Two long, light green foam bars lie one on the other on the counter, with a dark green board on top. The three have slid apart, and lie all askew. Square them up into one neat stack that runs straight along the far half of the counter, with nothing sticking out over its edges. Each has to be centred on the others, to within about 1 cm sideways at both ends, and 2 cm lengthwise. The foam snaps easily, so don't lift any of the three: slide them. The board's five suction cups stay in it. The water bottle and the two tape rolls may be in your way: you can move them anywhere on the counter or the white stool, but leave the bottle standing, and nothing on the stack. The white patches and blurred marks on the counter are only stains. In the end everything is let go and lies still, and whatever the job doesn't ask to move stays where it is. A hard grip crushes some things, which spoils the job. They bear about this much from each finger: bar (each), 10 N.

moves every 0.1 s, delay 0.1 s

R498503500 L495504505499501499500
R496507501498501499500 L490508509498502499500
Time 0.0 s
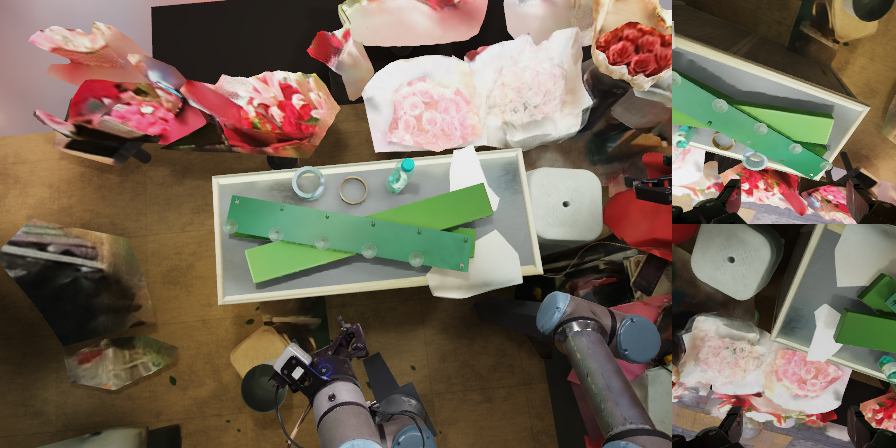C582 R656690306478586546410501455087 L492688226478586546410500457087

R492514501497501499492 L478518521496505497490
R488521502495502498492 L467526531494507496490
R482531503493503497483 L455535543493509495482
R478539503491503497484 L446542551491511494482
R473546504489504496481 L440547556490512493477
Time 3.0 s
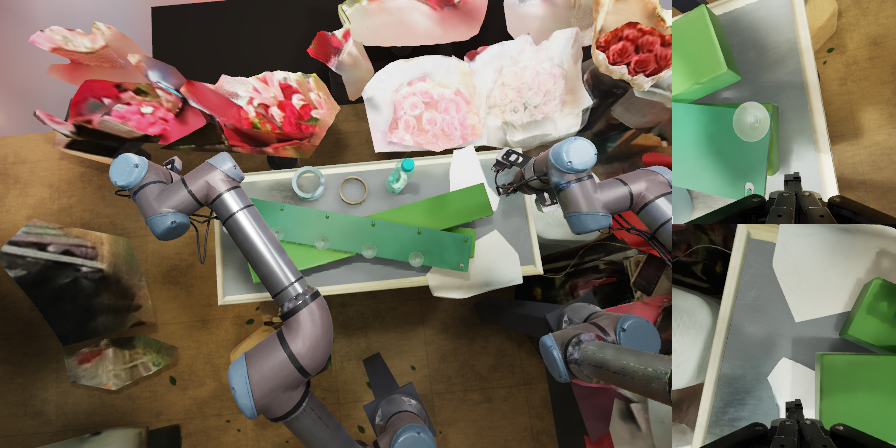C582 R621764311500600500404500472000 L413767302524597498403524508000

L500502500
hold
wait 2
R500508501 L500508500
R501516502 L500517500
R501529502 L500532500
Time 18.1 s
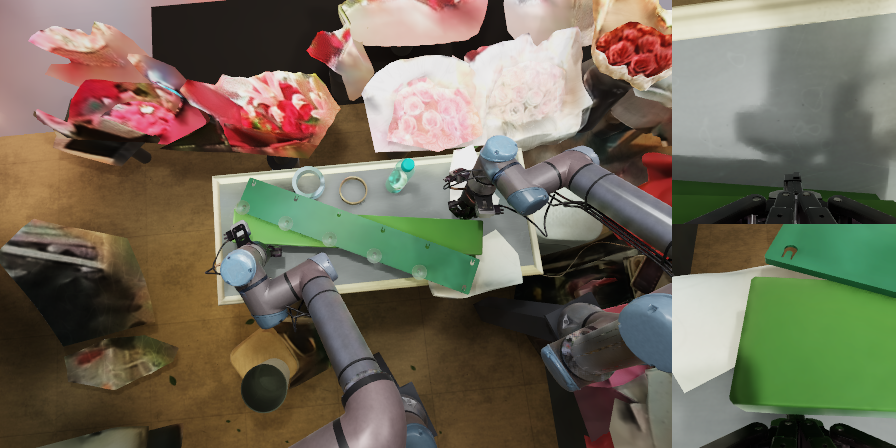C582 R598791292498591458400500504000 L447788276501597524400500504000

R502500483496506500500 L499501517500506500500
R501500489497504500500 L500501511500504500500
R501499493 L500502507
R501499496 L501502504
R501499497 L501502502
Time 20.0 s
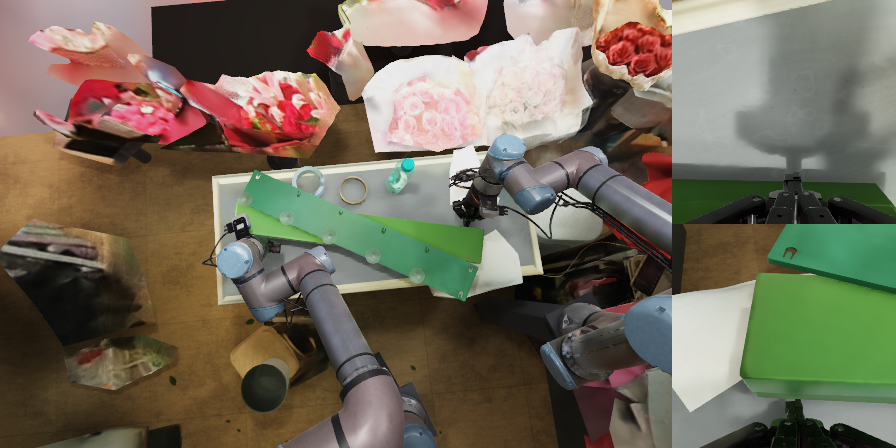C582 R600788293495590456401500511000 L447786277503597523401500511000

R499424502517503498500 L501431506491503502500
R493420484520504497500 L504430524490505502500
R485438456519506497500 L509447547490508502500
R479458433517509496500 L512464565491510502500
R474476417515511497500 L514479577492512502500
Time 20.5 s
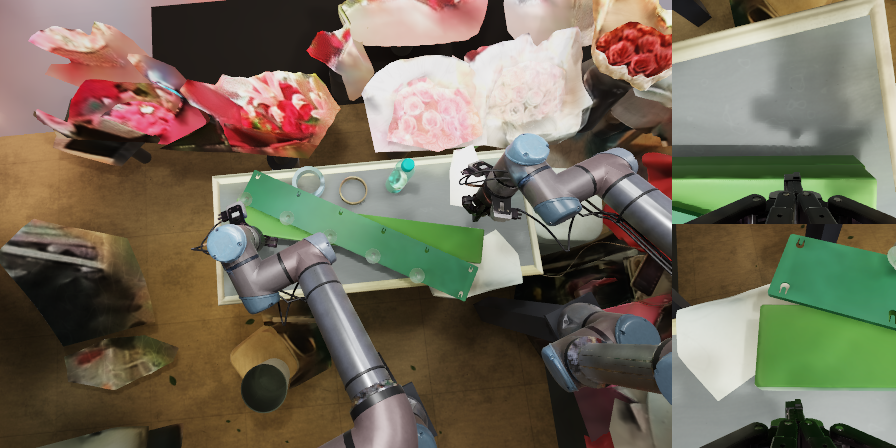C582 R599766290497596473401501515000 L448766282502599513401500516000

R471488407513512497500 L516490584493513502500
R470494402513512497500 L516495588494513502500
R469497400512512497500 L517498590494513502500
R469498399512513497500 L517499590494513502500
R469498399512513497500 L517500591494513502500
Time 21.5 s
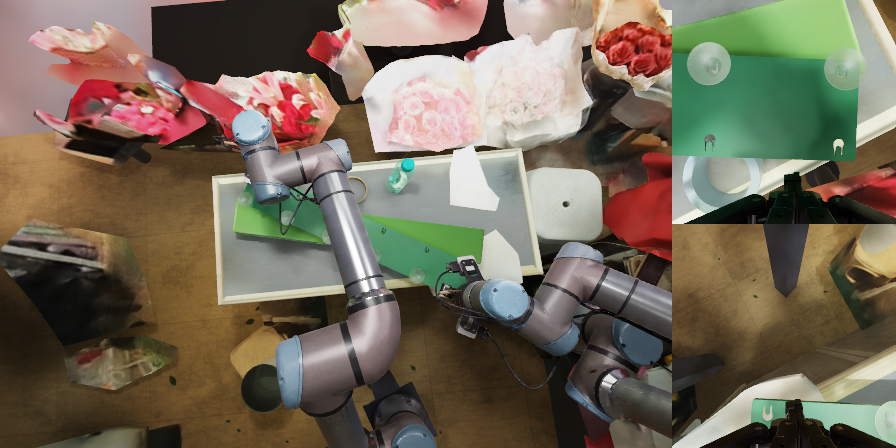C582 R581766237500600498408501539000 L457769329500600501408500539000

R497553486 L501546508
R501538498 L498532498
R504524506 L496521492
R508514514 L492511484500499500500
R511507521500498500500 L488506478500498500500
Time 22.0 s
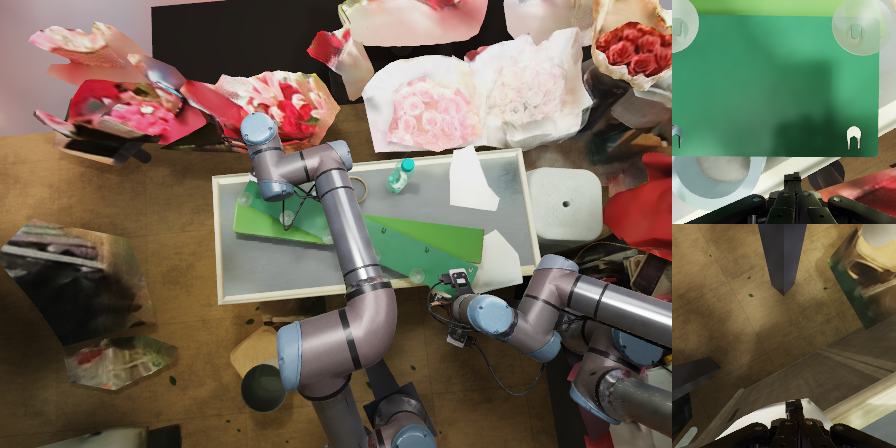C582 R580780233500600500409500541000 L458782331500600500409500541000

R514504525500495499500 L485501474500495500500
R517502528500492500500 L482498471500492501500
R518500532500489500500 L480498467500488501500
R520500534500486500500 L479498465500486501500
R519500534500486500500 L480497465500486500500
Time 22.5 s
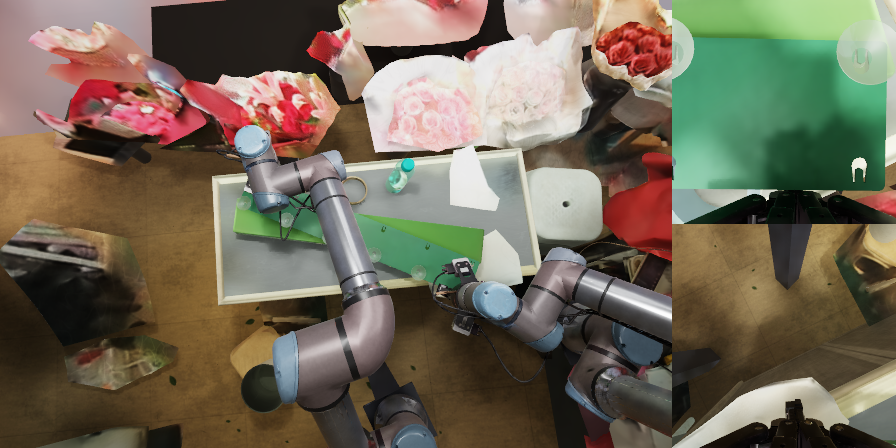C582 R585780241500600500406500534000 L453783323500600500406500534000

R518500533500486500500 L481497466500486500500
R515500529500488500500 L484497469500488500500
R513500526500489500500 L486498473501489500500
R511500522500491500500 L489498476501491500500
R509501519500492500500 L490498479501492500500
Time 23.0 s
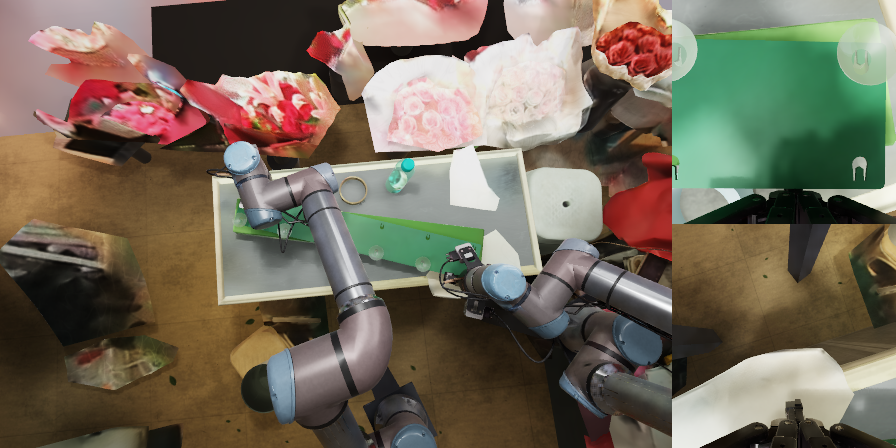C582 R589780249500600500403500522000 L448783314500600499403500522000

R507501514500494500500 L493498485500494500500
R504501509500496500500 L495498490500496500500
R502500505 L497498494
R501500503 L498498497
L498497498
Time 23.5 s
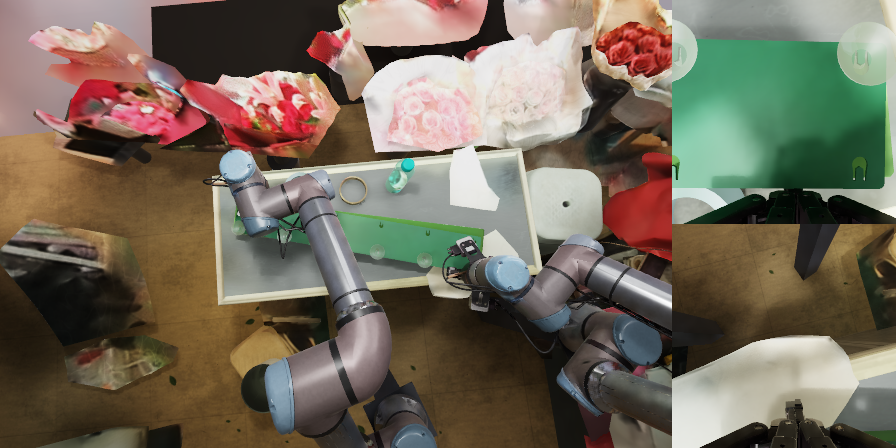C582 R591781253500600500401500517000 L447783310501600499401501517000

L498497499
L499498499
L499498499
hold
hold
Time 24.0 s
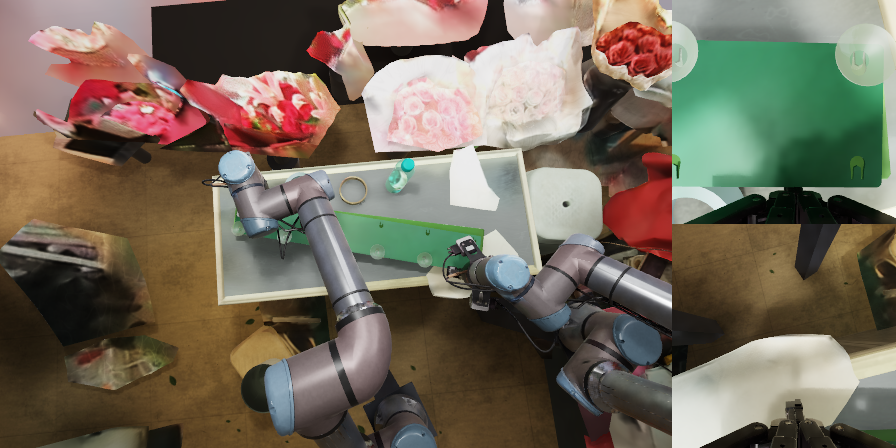C582 R591781254500600500401500516000 L446782310500600500401500516000

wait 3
R498495493 L500500502
R496490487 L500499503
R496474484 L501497506
R495459483 L501495510
R495437490 L501494512
R495420496 L502493514
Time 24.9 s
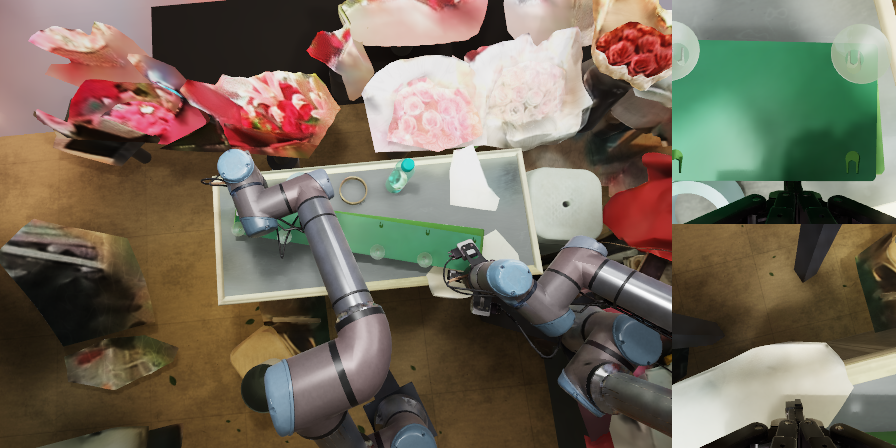C582 R591775250500600500401500516000 L446781311500600500401500516000

R488416516500499500514 L502492515
R481417533500499500509 L503492516
R471429553500499500521 L505492516
R464441569500499500520 L507492516
R459452579500499499519 L511493514500499500514
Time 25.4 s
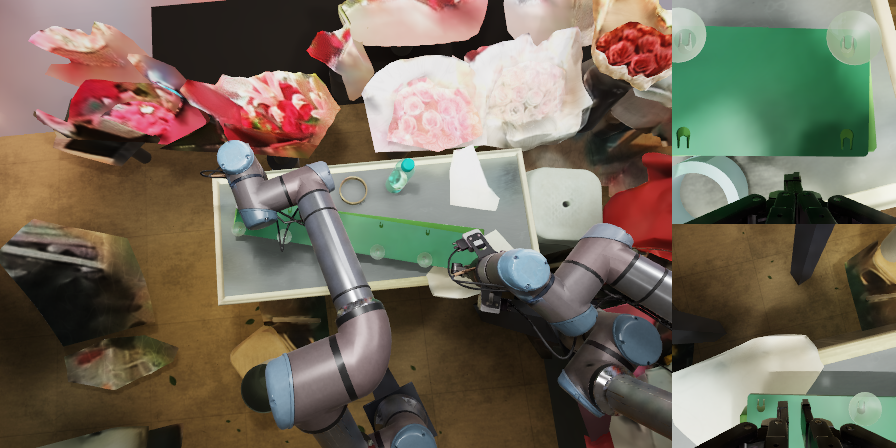C582 R585750258499600500401499516009 L447777315500600500401500516000

R456458585500499499522 L514494513500499500509
R455462588500499499523 L520495511500499500519
R454464590500499500522 L524495509500499500519
R454465590500499500523 L528495508500499500523
R454466591500499500522 L530494506500499500517
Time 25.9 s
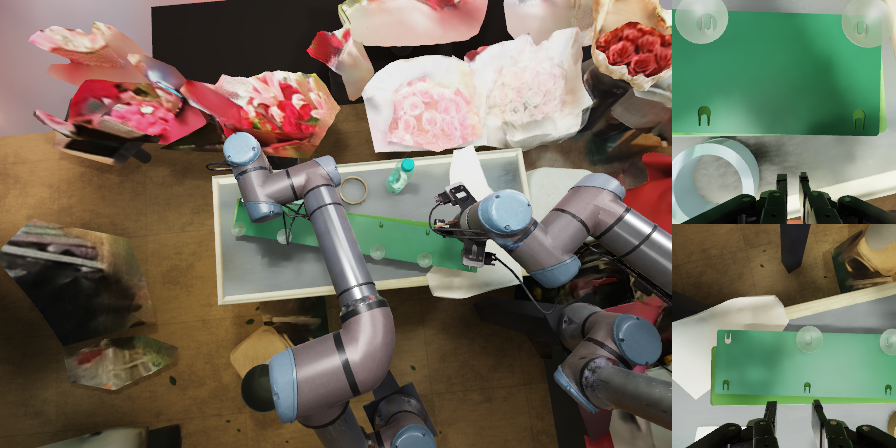C582 R573739282500600500401500515037 L451776318500600500401500515013

R452473591500499500519 L530495505500498500524
R451479592500499500518 L528495505500498500517
R451491587500499500507 L525496504500499500518
R452501583500499500507 L522497504500499500513
R460507568 L517497503500499500512
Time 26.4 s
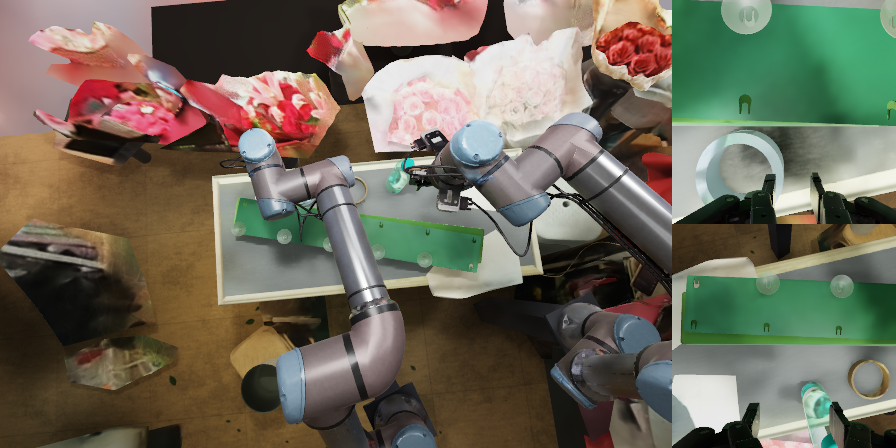C582 R557731312500600501401500514062 L460774319500600499401500514037

R468510555 L514498502500499500507
R479509536 L509498502501500500506
R487506522 L506499501
R493504512 L504499501
R497503506 L503500501
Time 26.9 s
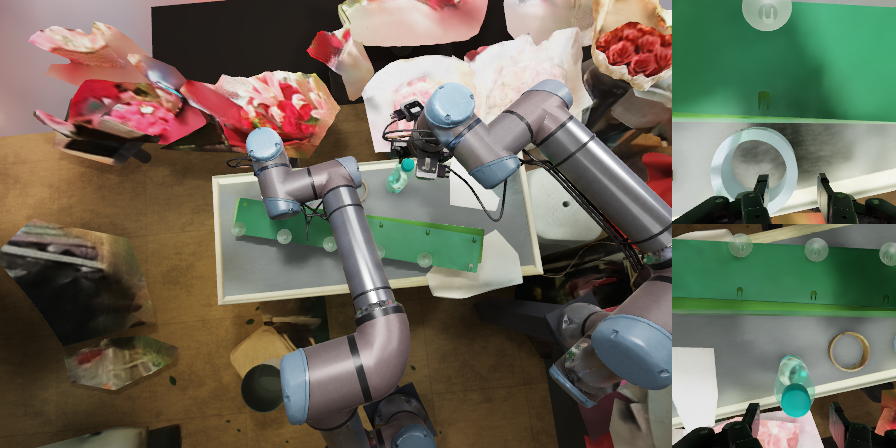C582 R550733324500600501401500513062 L463774320500600500401500513044

R499502503 L502500501
R499502501 L502500502
R500501501 L501500501
hold
hold
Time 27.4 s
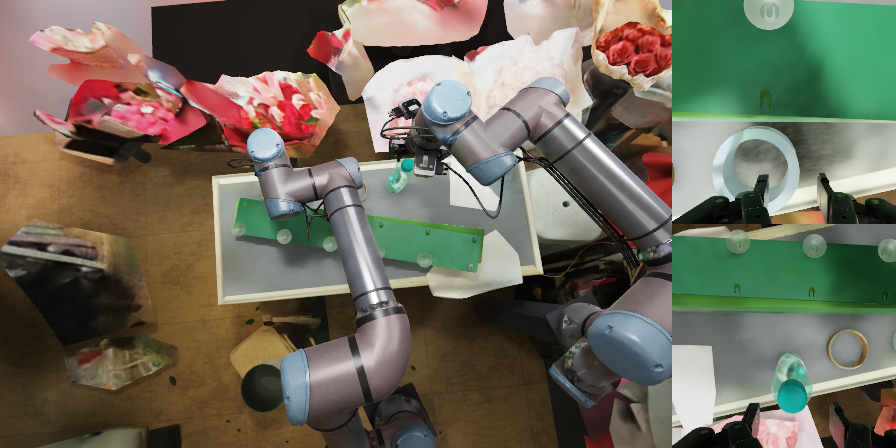C582 R549733325500600500401500513062 L463774320500600500401500513044

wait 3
R500505498 L500506500
R499510498 L500513500
R499519497 L499523501
R499525496 L499533501
R499530497 L499540500
R499533497 L499542500
R499531498 L499539499
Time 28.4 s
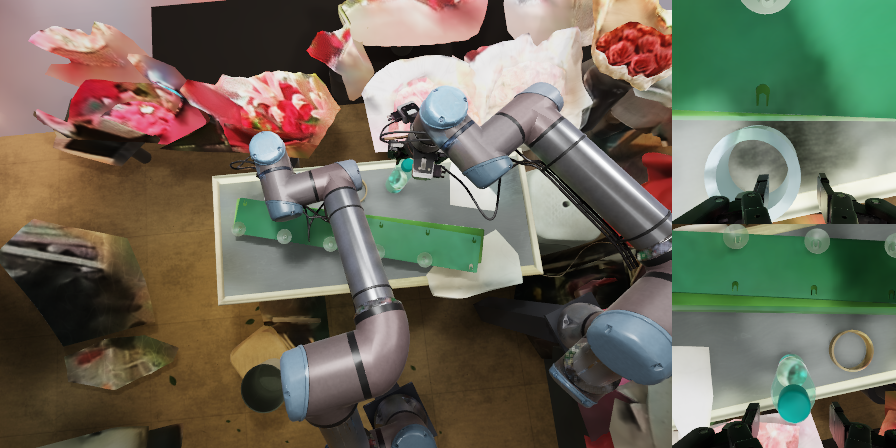C582 R549739325500600500401500513062 L463780320500600501401500513044

R499529498 L500536499
R499521498500500500460 L500527499499500500460
R499514499500500500460 L500518499499500500460
R499508499500500500460 L500512499499500500460
R499504499500500500460 L500507499
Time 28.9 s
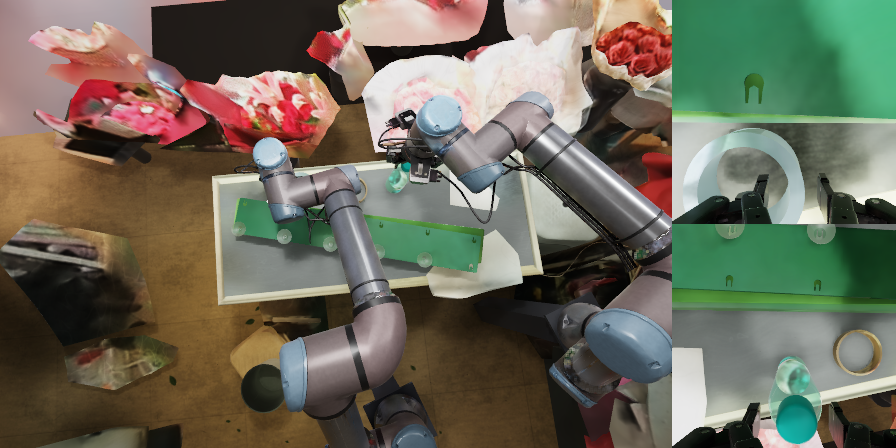C582 R549746325500600500401500513044 L463789320500600501401500513037

R499503499500500500460 L500505499499500500463
R499502499499500500466 L500504499499500500478
R499502499499500500466 L500504499499500500484
R499502499499500500466 L500504499499500500484
R499502499 L500504499499499500484
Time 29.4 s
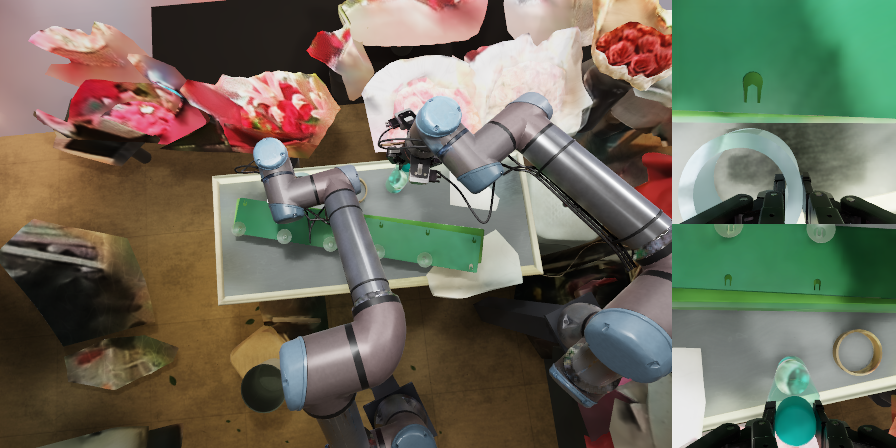C582 R549747325500600500401500513034 L463789320500600500401500513016

R500502499 L500504499
R500502499 L500504499
R500502499 L500504499
R500502499 L500504499
R500497499 L500499499
R500492499 L500493500
R500482499 L500484501
R500472500 L500474503
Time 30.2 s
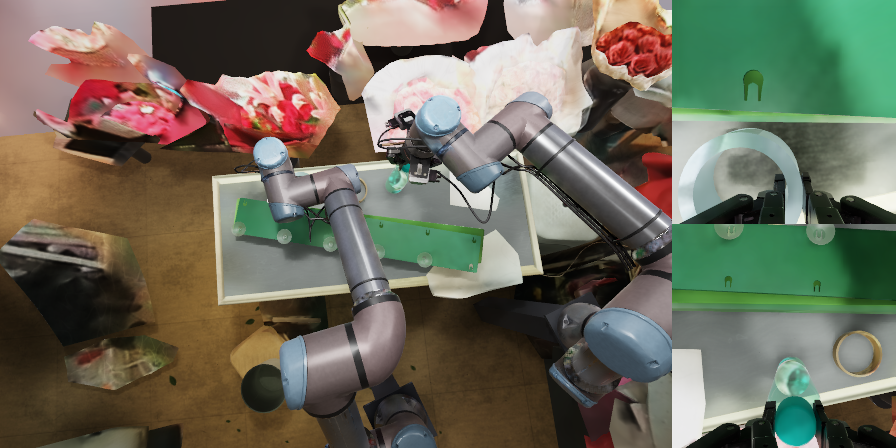C582 R549746324500600500401500513034 L463789320500600499401500513016

R500469500 L499470505
R500469500 L499468505
R500476500 L499475504
R500483500 L499483503
R500489500 L499488502
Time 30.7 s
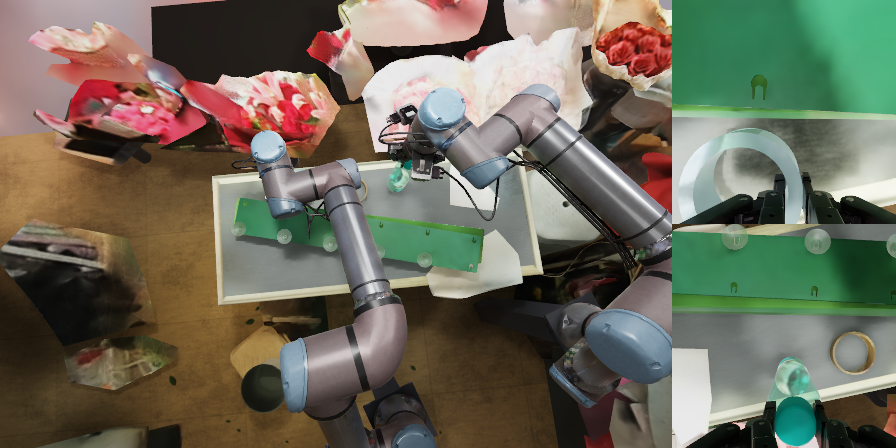C582 R549739324500600499401500513034 L463782321500600499401500513016

R500493500 L500492501
R500494500 L500494501
R500495500 L500495501
R500496500 L500496501
R500497500 L500497501
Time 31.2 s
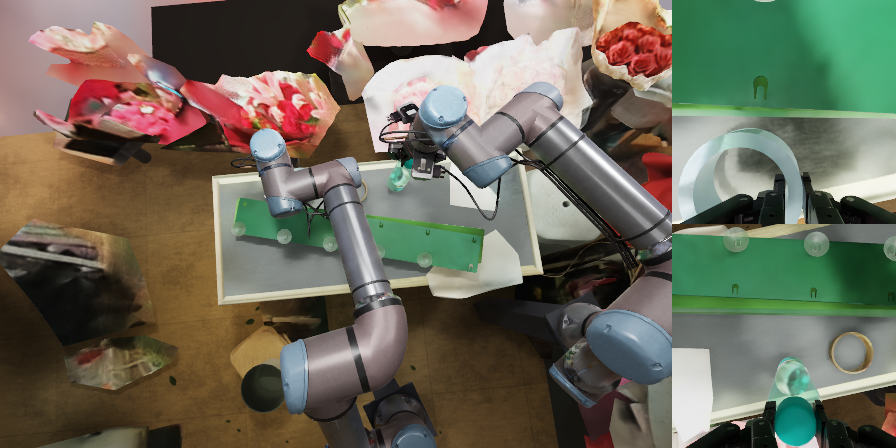C582 R549737324500600500401500513034 L463781321500600499401500513016

hold
hold
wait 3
R505501501 L499492500
R511501501 L499483501
R524501503 L499461502
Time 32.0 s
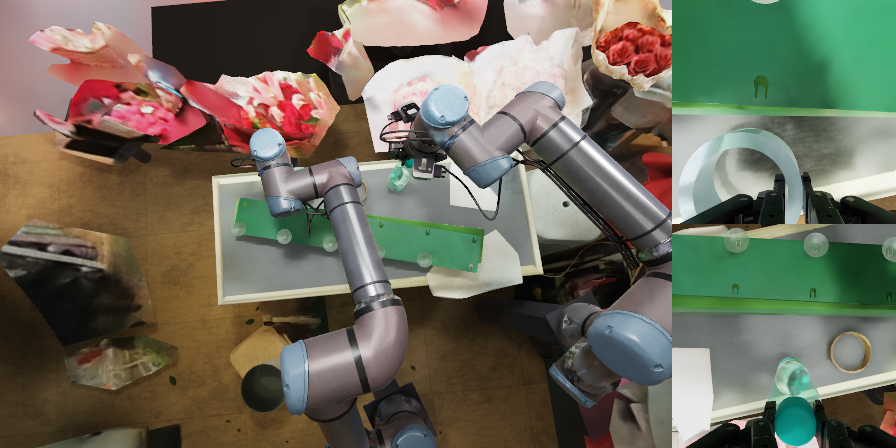C582 R549737325500600500401500513034 L463779322500600499401500513016

R535501504 L499441504
R551501506 L498427491
R563501508 L497419477
R573501509 L496436450
R579501509 L493455426
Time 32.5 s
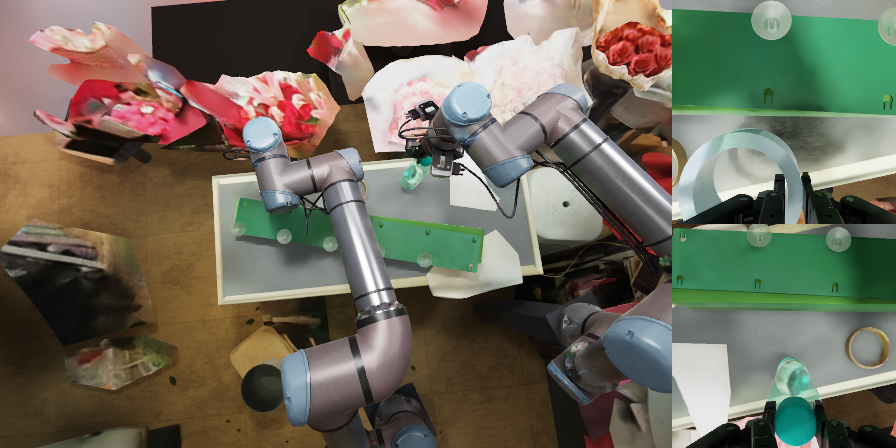C582 R563737326500600500401500513034 L463760319500600500401500513016

R582501509 L493475408
R583501509 L492488397
R584501509 L492495392
R584501510 L492499389
R584501510 L492501388
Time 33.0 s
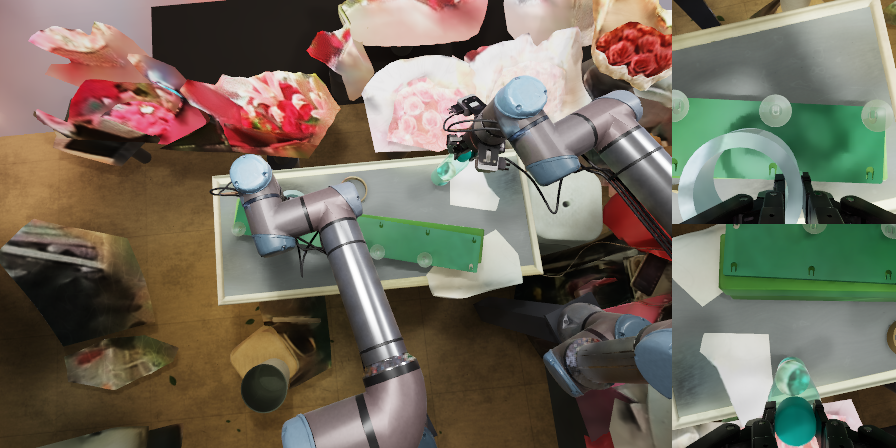C582 R588737329500600500401500513034 L460753291500600500401500513016

R584501510 L492502387
R584501509 L492518396
R584501509 L493533404
R580503509 L495559430
R575506508 L497579453
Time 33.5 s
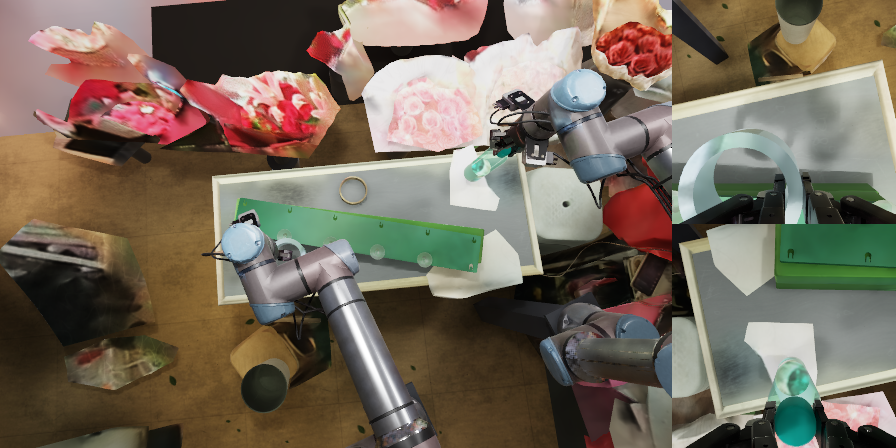C582 R611737332500600500401500513034 L458757263500600500401500513016

R555514506 L499585473
R537521504 L500586485
R521523502 L500572492
R511523501 L500557495
R506520500 L500543497
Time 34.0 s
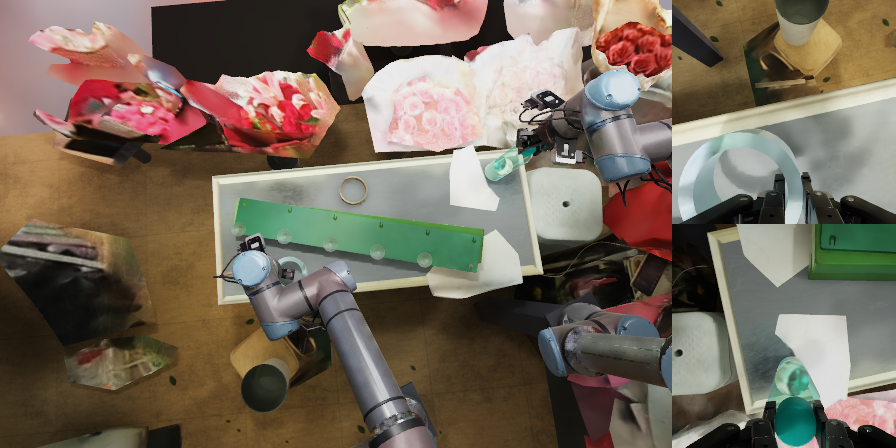C582 R626741333500600500401500513034 L457781254500600500401500513016

R503518500 L500533497
R501514500500500499520 L500523498500500500518
R501510500500500499520 L500515498500500500518
R500507500500500499520 L500510498500500500518
R500505500500500500520 L500506498500500500518
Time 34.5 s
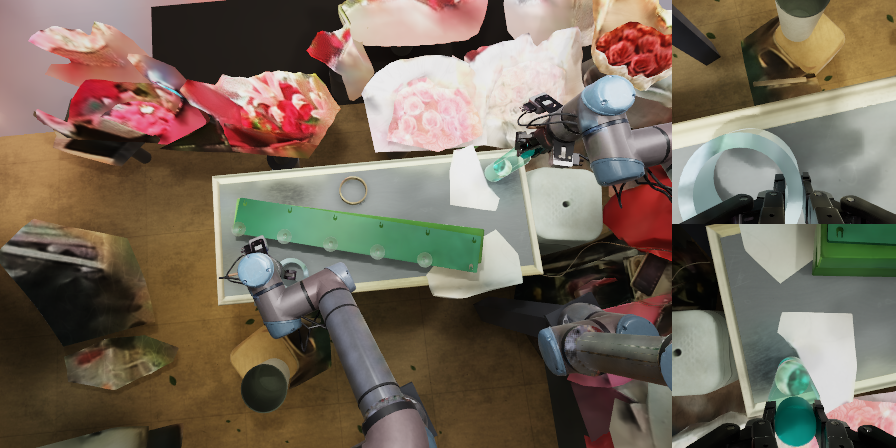C582 R627745333500600500401500513037 L457788254500600500401500513016

R499504499500500500513 L500504498500500500518
R499503499 L500503498
R499503499 L500502499
R499502499
hold
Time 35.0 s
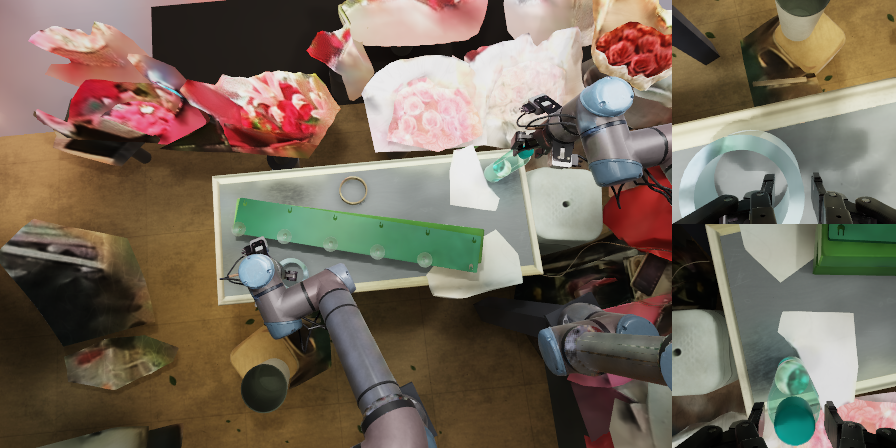C582 R627746333500600500401500513053 L457789254500600500401500513034

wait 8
R501495501 L500491500
R501491501 L500484500
R501481501 L500464500
R500473500 L500447500
R501461498 L505431508
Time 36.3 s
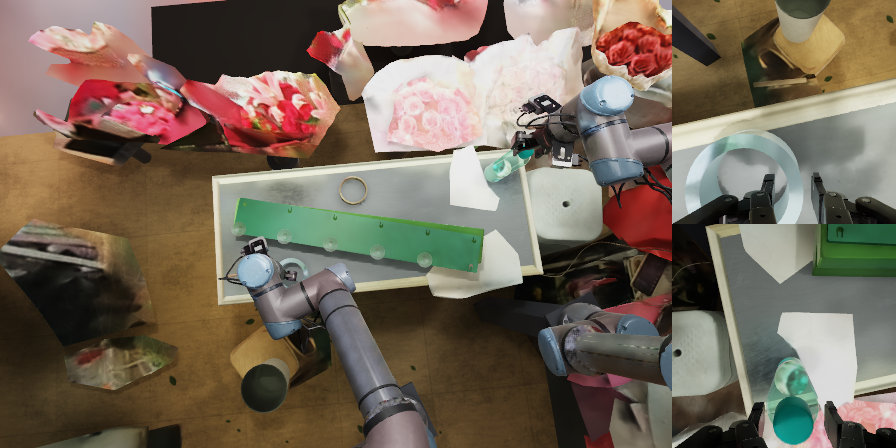C582 R627744333500600500401500513053 L457786254500600500401500513034

R501452495 L511421515
R501458478 L525432534
R502466463 L537447551
R502481448 L547466565
R502494438 L554481575
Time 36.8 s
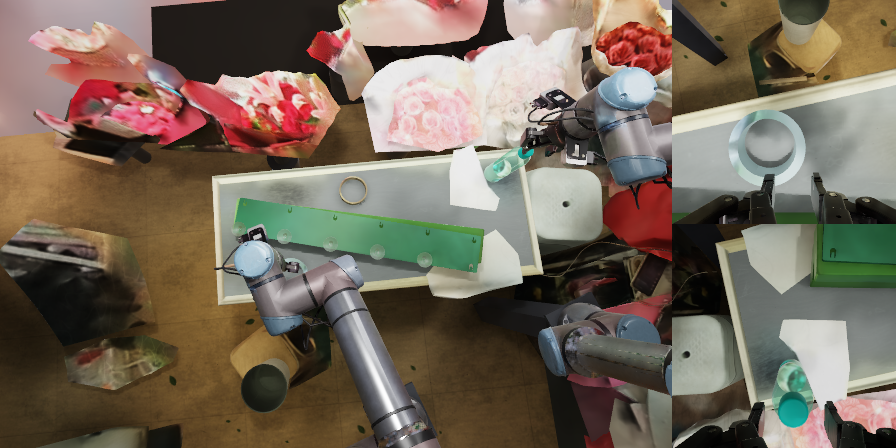C582 R627732328500600500401500513053 L463765262500600500401500513034

R502509435500500500490 L558491580
R501519434500500500490 L560497582
R501529437500500500478 L560499584
R500537440500500500478 L561500584
R500542443500500500476 L561501584
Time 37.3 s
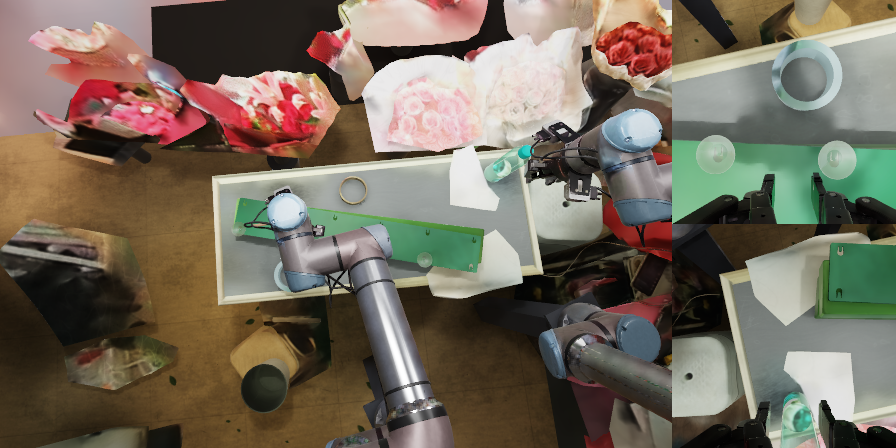C582 R628735310500600500401500513043 L479762284500600500401500513034

R499545445500500500476 L561502584
R499545447500500500477 L560509583
R499545448500500500478 L559516581
R499540454500500500482 L548534566
R499536459500500500484 L537550550
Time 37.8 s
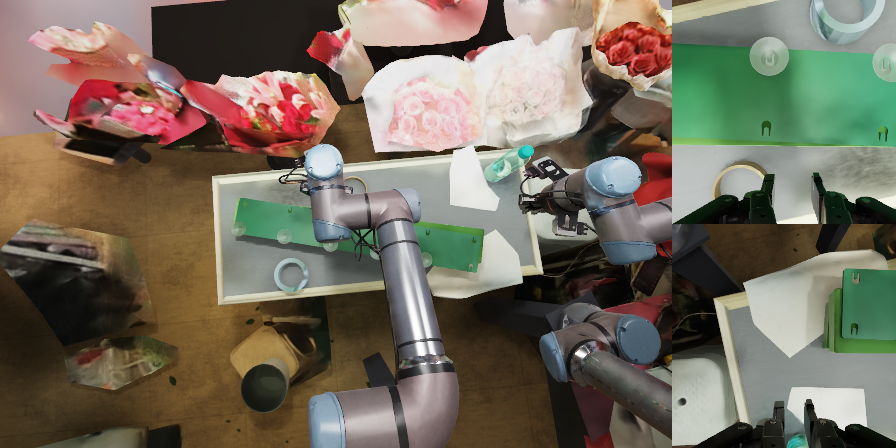C582 R627749292500600500401500513009 L498764311500600500401500513034

R499529468500500500490 L524552532
R500522475500500500491 L514550519
R500515483 L508536510
R500509490 L504524504
R500505494 L503515501
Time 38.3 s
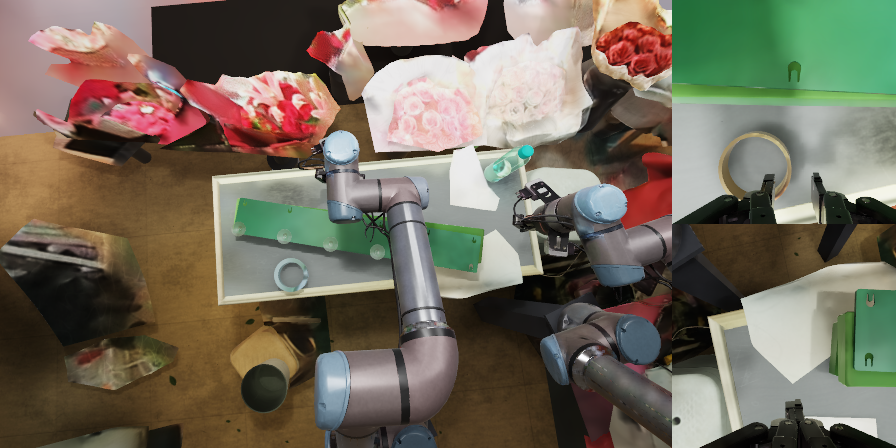C582 R627756285500600500401500513000 L504776319500600501401500513034

R500502497 L502509500
R500501498 L501506499
L501504499
L501503499
hold
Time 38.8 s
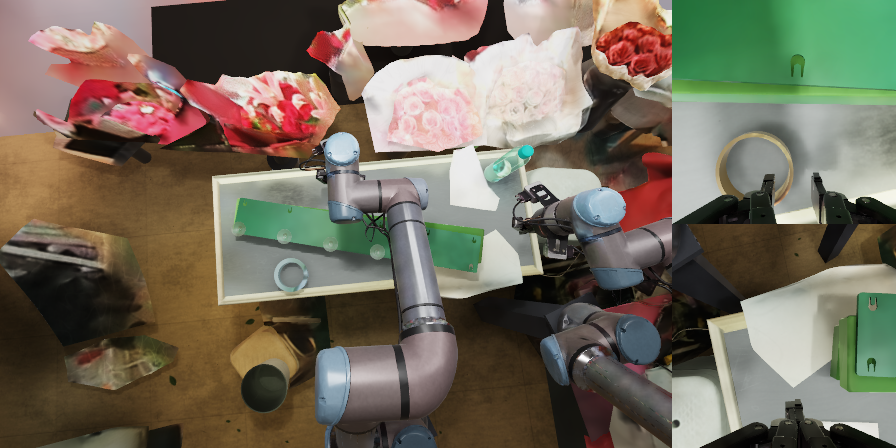C582 R627757283500600500401500513000 L504779319500600500401500513034

hold
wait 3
L500507501
L500516502
L501527502
L501536502
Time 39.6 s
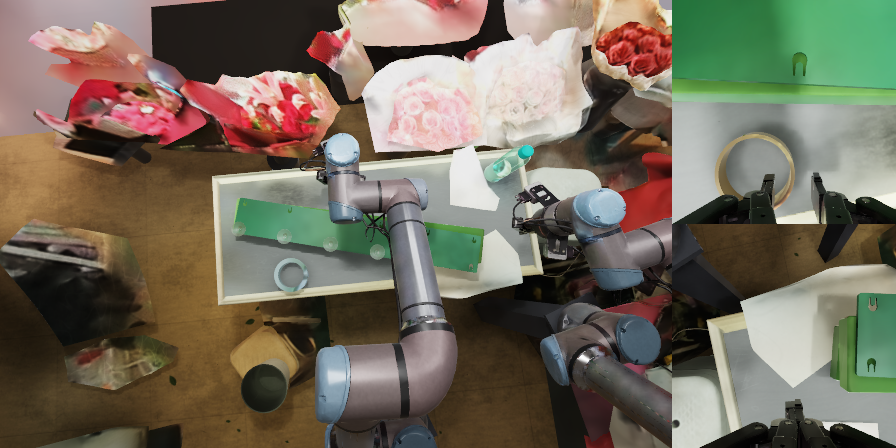C582 R627757283500600500401500513000 L504781319500600500401500513034

L501538502
L500538501
L500528501500500500466
L500519500500500500466
L500510500500500500466
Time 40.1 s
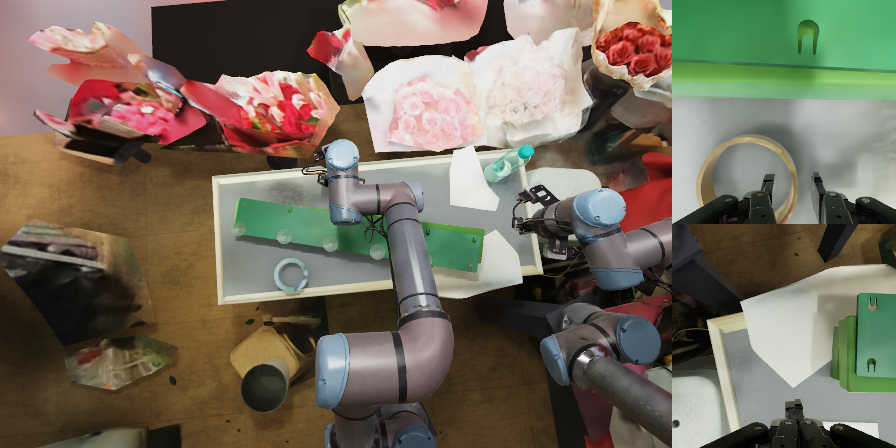C582 R627757283500600500401500513000 L505791320500600500401500513034

L500505500
L500502500500500500473
L500501500500500500489
L500501500500500500492
L500501500500500500492
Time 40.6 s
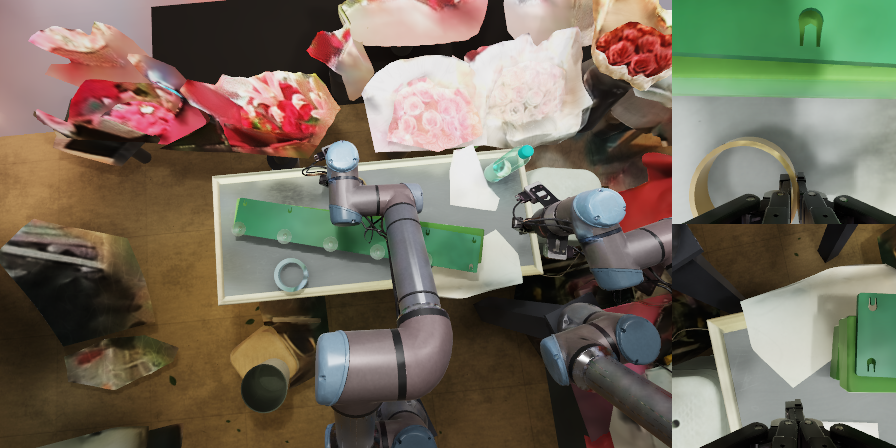C582 R627757283500600500401500513000 L505793320500600501401500513007

L500501499500500500493
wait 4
L500496499
L500490499
L500481499
L500471499
L500467501
L500467501
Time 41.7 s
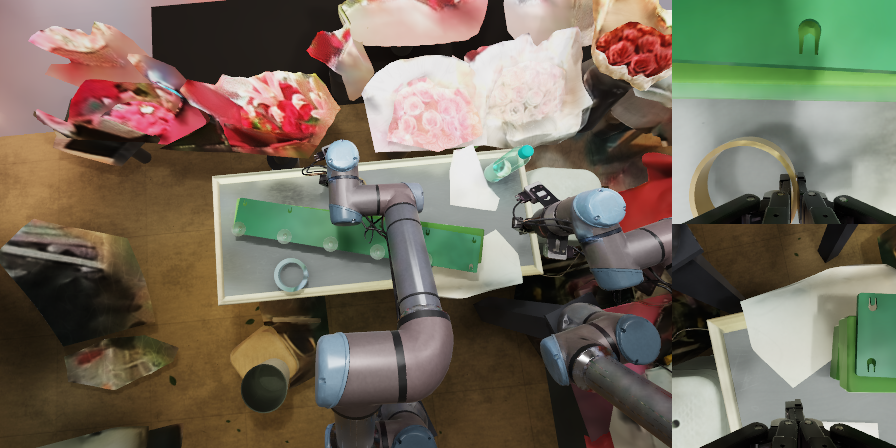C582 R627757283500600500401500513000 L505789320500600500401500513007

L500475501
L500482501
L500488501
L500492501
L499494501
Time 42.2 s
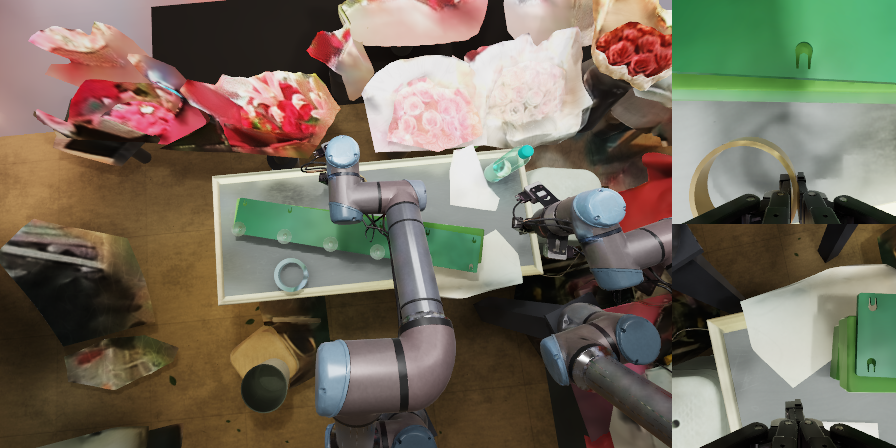C582 R627757283500600500401500513000 L505784320500600500401500513007

L499497501
hold
hold
hold
hold
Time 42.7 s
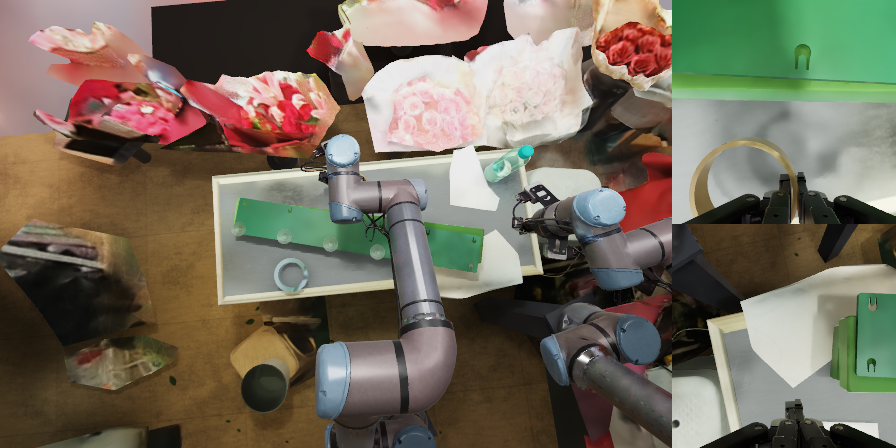C582 R627757283500600500401500513000 L504783320500600501401500513007

hold
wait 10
L501491500
L501483500
L501462501
L500442502
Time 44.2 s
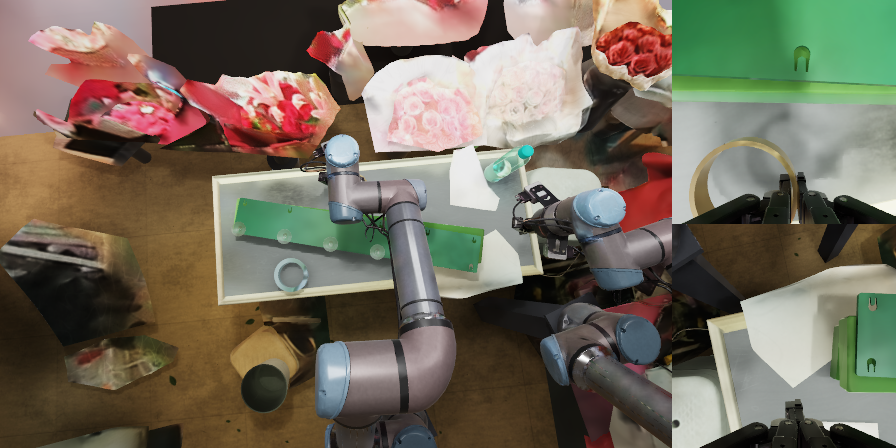C582 R627757283500600500401500513000 L504782319500600500401500513007

L498428490
L497420477
L493434453
L489452431
L487471414
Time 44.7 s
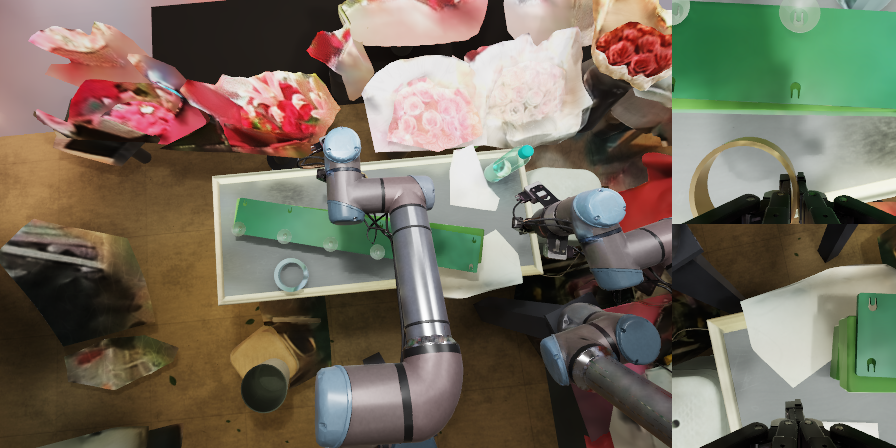C582 R627757283500600500401500513000 L503762313500600500401500513007

L485484404
L484491399
L484495397
L484497396
L484499395
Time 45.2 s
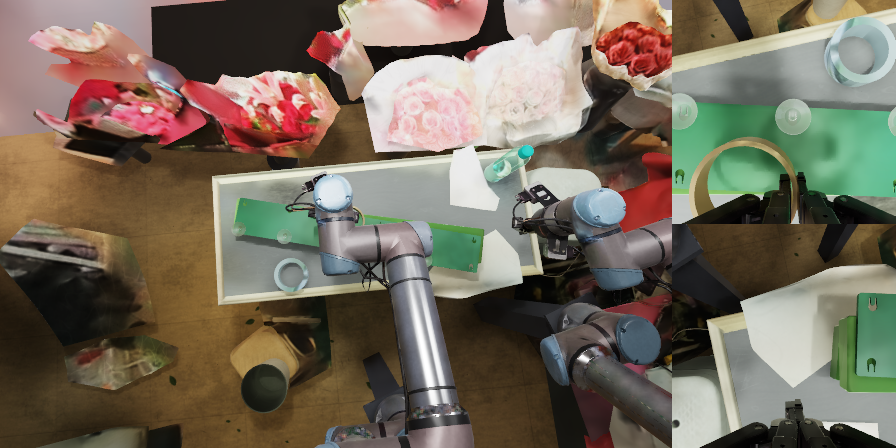C582 R627757283500600500401500513000 L499758283500600500401500513007

L485515403
L487530411
L490554436
L494573458
L497579477
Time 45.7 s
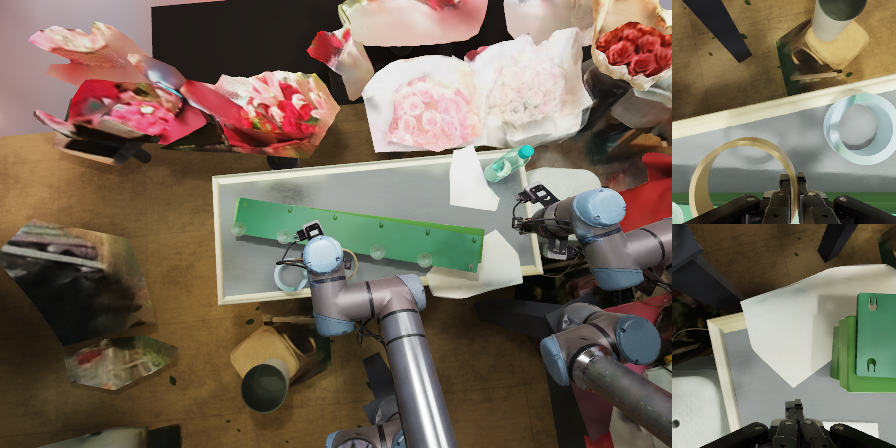C582 R627757283500600500401500513000 L494767258500600500401500513007

L498579488
L499565494
L500551497
L500537498
L500528499
